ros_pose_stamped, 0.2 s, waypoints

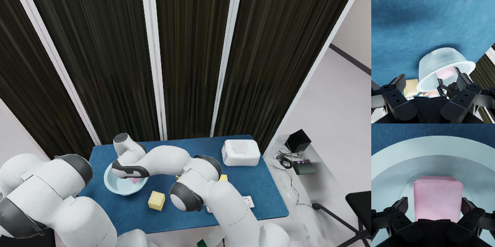R 481 313 63, 0 0 -100, -69 -72 0, 85. L 333 536 160, 35 -65 -68, 93 18 32, 85. Camera -111 20 1106, 69 -2 -72, -1 -100 2
right_pose: {position: {x: 0.4812, y: 0.3129, z: 0.0633}, orientation: {x: 0.928, y: -0.372, z: 0.002, w: 0.001}}
right_gripper: {position: 0.0846}
left_pose: {position: {x: 0.3329, y: 0.5363, z: 0.1604}, orientation: {x: 0.630, y: 0.665, z: -0.123, w: 0.382}}
left_gripper: {position: 0.0849}

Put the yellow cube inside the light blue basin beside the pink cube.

right_pose: {position: {x: 0.4794, y: 0.3100, z: 0.1110}, orientation: {x: 0.927, y: -0.374, z: 0.000, w: 0.004}}
right_gripper: {position: 0.0850}
left_pose: {position: {x: 0.3327, y: 0.5362, z: 0.1605}, orientation: {x: 0.629, y: 0.665, z: -0.123, w: 0.382}}
left_gripper: {position: 0.0845}
